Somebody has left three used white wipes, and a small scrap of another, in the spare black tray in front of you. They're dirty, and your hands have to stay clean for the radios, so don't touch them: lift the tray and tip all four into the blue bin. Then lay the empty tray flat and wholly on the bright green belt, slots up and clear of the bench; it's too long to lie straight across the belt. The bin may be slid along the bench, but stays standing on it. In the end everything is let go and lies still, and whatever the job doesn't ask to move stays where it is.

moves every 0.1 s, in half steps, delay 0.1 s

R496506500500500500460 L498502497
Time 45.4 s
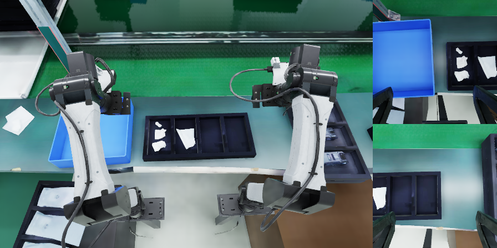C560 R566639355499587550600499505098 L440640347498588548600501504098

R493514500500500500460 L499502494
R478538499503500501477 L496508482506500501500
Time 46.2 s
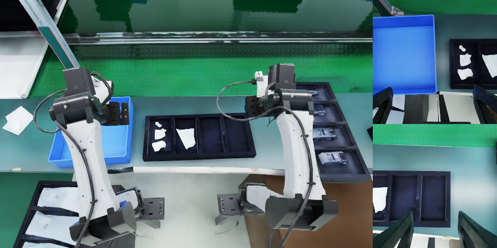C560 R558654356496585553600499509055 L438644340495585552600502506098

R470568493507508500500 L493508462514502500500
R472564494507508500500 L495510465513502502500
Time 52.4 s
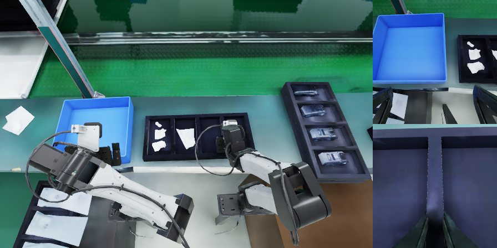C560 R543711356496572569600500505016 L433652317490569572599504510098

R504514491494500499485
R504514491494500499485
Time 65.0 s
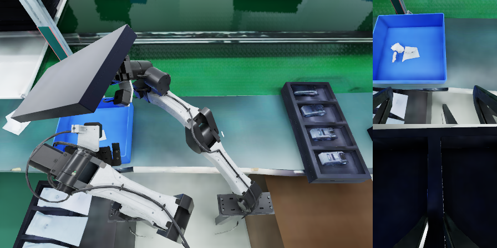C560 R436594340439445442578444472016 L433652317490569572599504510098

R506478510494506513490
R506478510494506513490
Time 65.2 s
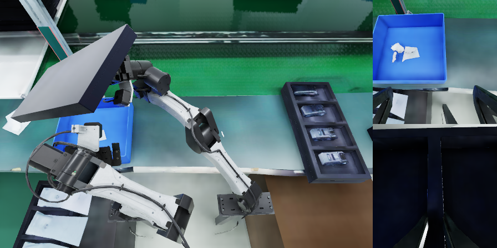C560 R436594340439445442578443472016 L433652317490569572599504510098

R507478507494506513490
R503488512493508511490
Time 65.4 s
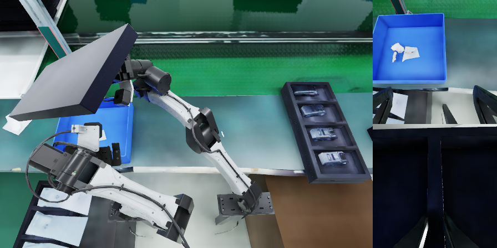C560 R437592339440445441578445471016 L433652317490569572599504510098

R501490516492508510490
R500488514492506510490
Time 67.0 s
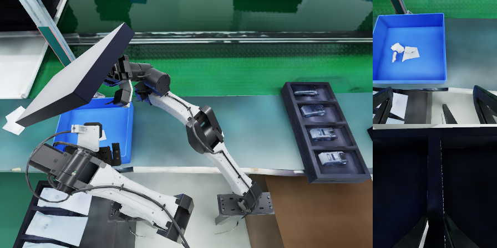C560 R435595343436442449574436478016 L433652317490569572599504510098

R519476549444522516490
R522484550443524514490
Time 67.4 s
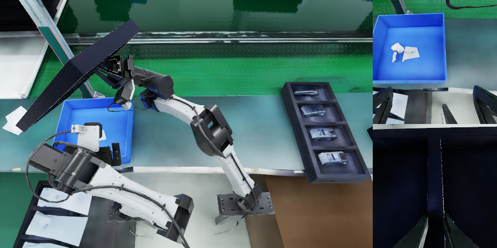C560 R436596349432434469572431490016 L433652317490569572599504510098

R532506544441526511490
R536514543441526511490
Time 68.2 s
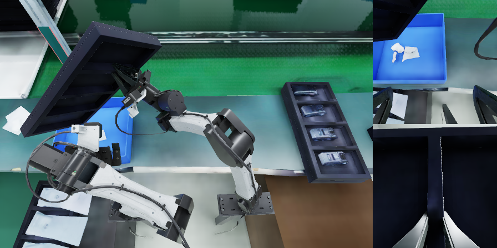C560 R446606357430431517572432515016 L433652317490569572599504510098

R564568538440524509490
R566574539441522511490
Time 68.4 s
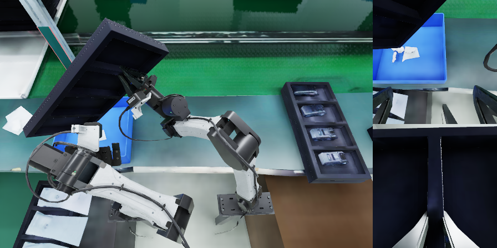C560 R450610359432433529573435521016 L433652317490569572599504510098

R568576538441522511490
R552558531454518510490
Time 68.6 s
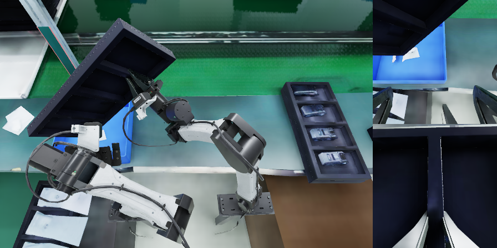C560 R455615362434437541574439526016 L433652317490569572599504510098

R554558530457518510490
R559566531457518510490
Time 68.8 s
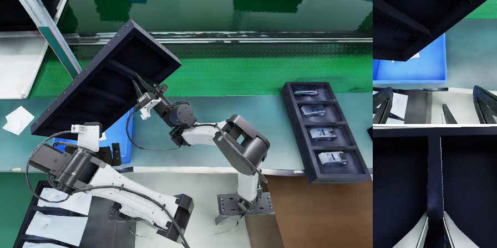C560 R458619364436441549576443530016 L433652317490569572599504510098

R554562526462516507490
R558566532459518506490
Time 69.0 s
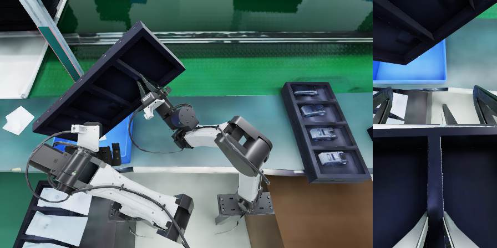C560 R461623365438444556578447533016 L433652317490569572599504510098

R565570540456518509490
R561562533463518509490
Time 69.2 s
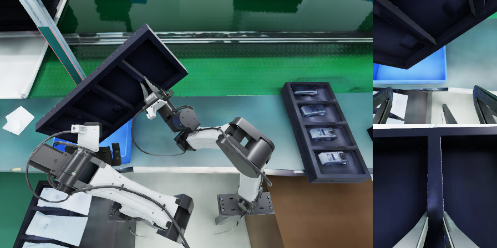C560 R463627367440449562579450536016 L433652317490569572599504510098

R567562543461520510490
R569566551459520509490
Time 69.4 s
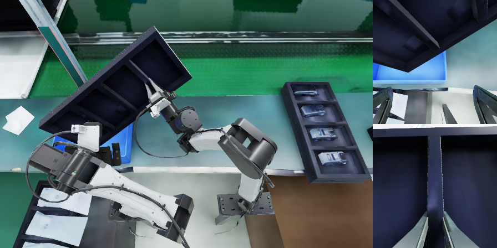C560 R467631369442454567581455538016 L433652317490569572599504510098

R567558548463518509490
R569554551464518511490
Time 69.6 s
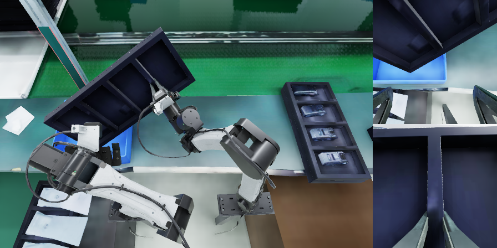C560 R470636373445461574582459540016 L433652317490569572599504510098

R569556554462518512490
R566552549466516509490
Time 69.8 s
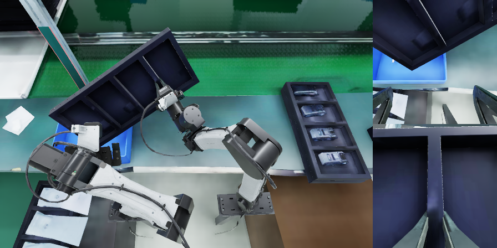C560 R474639377448466578584464540016 L433652317490569572599504510098

R568550552466516509490
R568550557464516511490
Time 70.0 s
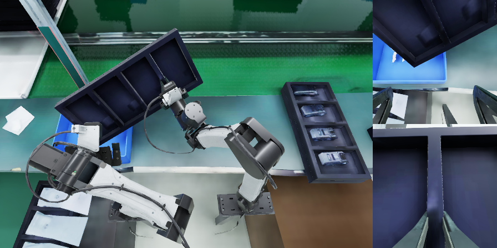C560 R478643382451473583586468541016 L433652317490569572599504510098

R564542554467516511490
R564532557470516512490
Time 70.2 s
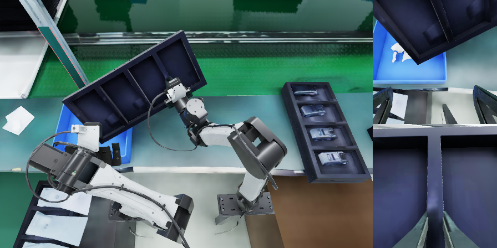C560 R482648387454482587587472541016 L433652317490569572599504510098

R560520559473514514490
R559508557476514515490
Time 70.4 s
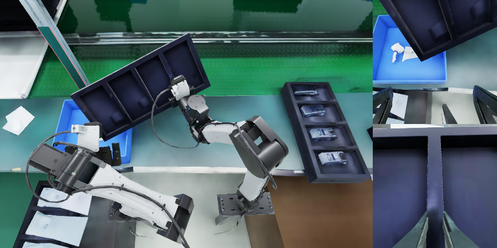C560 R487653392457491590589476540016 L433652317490569572599504510098

R558508558476512515490
R552516557475510513490
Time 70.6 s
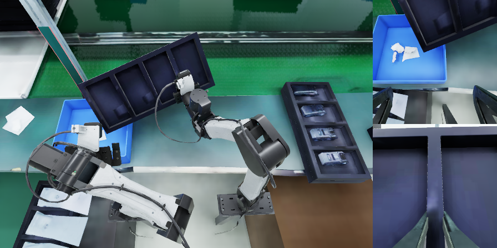C560 R492655398462497593591481537016 L433652317490569572599504510098

R547516556477510512490
R546522559476510510490
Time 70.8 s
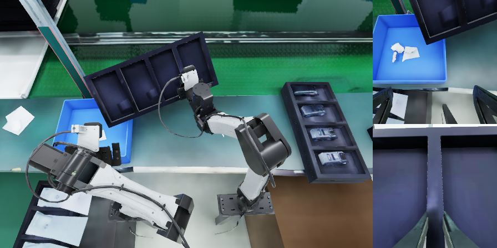C560 R496656402465503594593486535016 L433652317490569572599504510098

R546536563472508508490
R545548564471508506490
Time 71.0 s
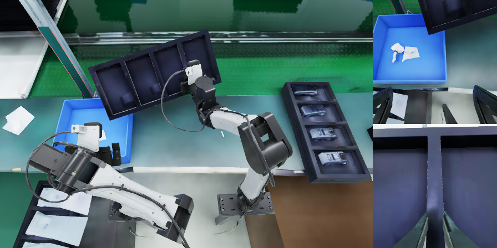C560 R500655407468508594594490533016 L433652317490569572599504510098

R547558565470508505490
R545560564469508503490
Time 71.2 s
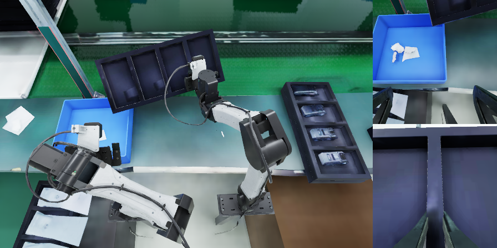C560 R504658412471515594595493531016 L433652317490569572599504510098

R544556562472508504490
R545556561472510504490
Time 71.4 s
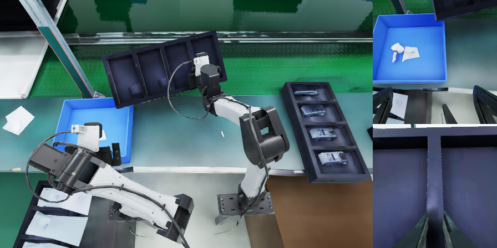C560 R508662417473523593596496528016 L433652317490569572599504510098

R545558561471510502490
R544560560471508502490
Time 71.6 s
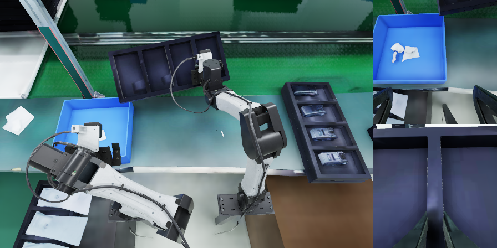C560 R512665422476530592597498526016 L433652317490569572599504510098

R546564559472508501490
R546570559472508501490
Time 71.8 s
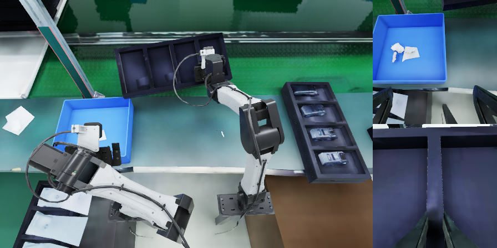C560 R516668427479538590597500523016 L433652317490569572599504510098

R545572557472508501490
R543578554471508499490
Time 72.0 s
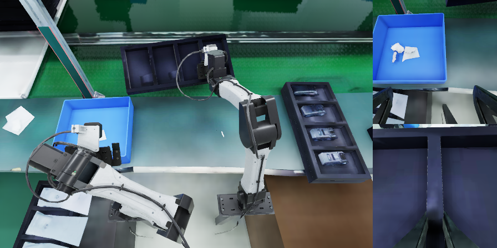C560 R520672432481544588598501520016 L433652317490569572599504510098

R542582552473510498490
R541582550473510498490
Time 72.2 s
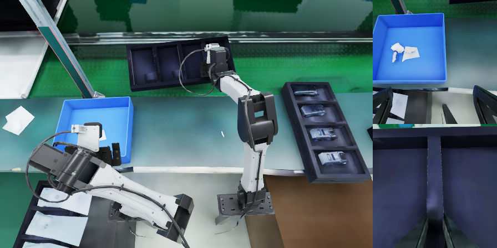C560 R524676436484551585598502517016 L433652317490569572599504510098

R540588548473510498490
R540594546474510495490
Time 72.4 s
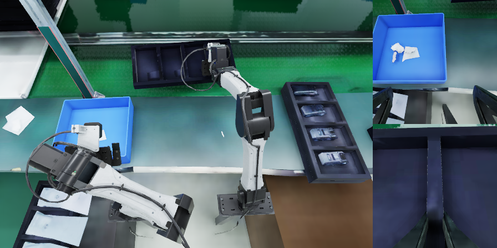C560 R526681440487557581599502515016 L433652317490569572599504510098

R539596544474510495490
R538604538475510494490
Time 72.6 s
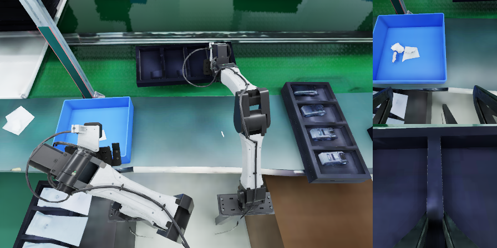C560 R529686444489562577599502512016 L433652317490569572599504510098

R537608533478510495490
R536606527480510494490
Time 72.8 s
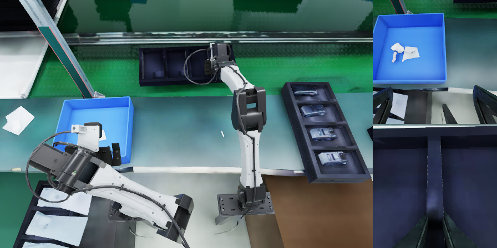C560 R531692447491567574599502510016 L433652317490569572599504510098

R529586517482508494490
R524578509487508494490
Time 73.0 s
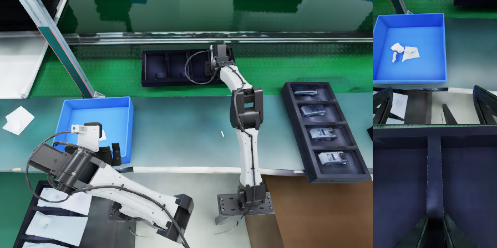C560 R533699449492570571600502508016 L433652317490569572599504510098

R520570506491506494490
R519570504491506494490
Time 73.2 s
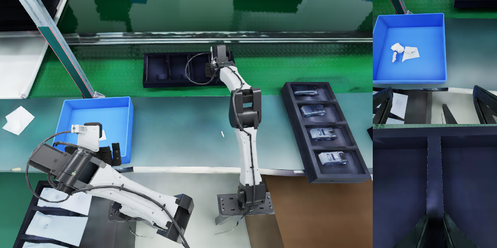C560 R534702450493572569600502507016 L433652317490569572599504510098

R520572502491506494490
R519568500492506495490
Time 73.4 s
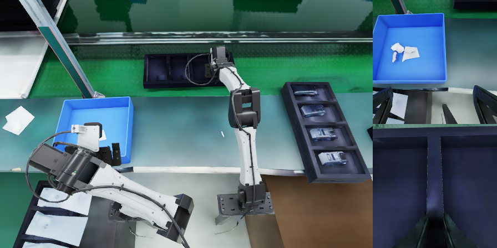C560 R534705451494572569600502507016 L433652317490569572599504510098

R519562500492504495490
R519558500492504495490
